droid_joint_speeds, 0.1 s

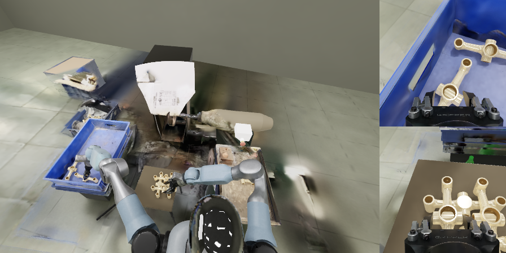R joints -148 -84 91 92 82 -21 -6, 354 259 522, -5 64 -77, 100 7 0, 56. L joints 141 47 -7 -33 111 9 -49, 374 855 525, -20 49 -85, 92 38 0, 54. Camera -49 73 1656, 67 4 -74, 10 -99 3

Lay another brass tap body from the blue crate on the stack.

[0.00, 0.00, 0.00, 0.00, 0.00, 0.00, 0.00, 0.85, 0.10, -0.03, -0.04, 0.08, -0.01, 0.01, -0.01, 0.48]
